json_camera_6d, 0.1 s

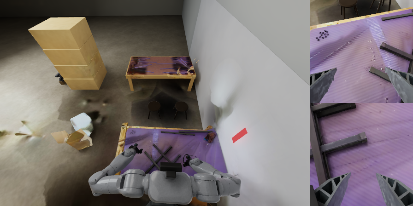R 345 651 1291, -13 35 93, 91 -33 26, 42. L -183 499 1284, 21 11 97, 95 23 -23, 82. Camera 1539, -1 -63 -78
{"right": {"position": [0.345, 0.651, 1.291], "rotation": [-0.400, -0.874, 0.276, 0.907, -0.334, 0.257], "gripper": 0.042}, "left": {"position": [-0.183, 0.499, 1.284], "rotation": [0.251, -0.966, 0.054, 0.945, 0.233, -0.229], "gripper": 0.082}}

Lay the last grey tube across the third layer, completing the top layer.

{"right": {"position": [0.364, 0.650, 1.291], "rotation": [-0.388, -0.879, 0.276, 0.913, -0.326, 0.244], "gripper": 0.042}, "left": {"position": [-0.183, 0.499, 1.284], "rotation": [0.251, -0.966, 0.054, 0.945, 0.233, -0.229], "gripper": 0.083}}
